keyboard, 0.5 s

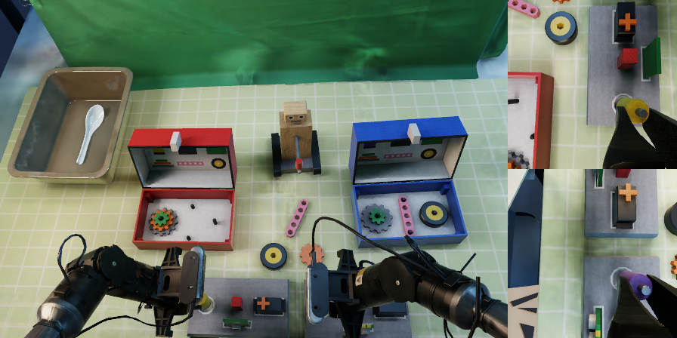R 60 781 167, -44 90 4, 3 -3 100, 23. L -170 772 176, 43 90 2, -5 4 -100, 23. Camera 851, -7 87 49, 100 8 0

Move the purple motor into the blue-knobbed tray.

R> w1 j1 x23 L> x23
